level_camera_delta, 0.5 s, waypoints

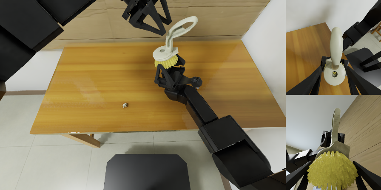R 74 297 301, -36 -92 14, 52 -7 85, 73. L 53 193 313, 75 59 -32, -39 0 -92, 46. Base. Camera 578, 0 87 49, 100 0 0

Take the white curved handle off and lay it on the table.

R500500500500500500459 L511508496500500500501 B500500500
